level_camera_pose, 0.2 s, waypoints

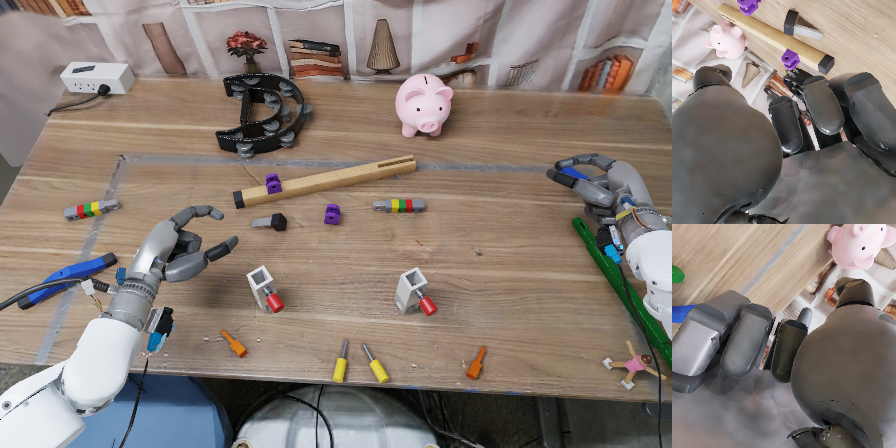R 391 630 508, -64 48 59, -76 -28 -59, 36, tips -39 -143 234, -38 -189 235, -9 -140 134, 11 -142 126, 27 -153 114. L -182 639 386, 81 40 42, -53 19 83, 50, tips -44 141 229, -44 201 230, -13 148 138, 9 151 137, 24 157 119. Camera 786, 0 85 53, 100 0 0
R598658377436548559424472441036t500500500i500500500m500500500r500500500l500500500 L454660347581540542447519583050t500500500i500500500m500500500r500500500l500500500

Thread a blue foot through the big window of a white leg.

R605660376437550560423473442035 L456663340581542541448519583049
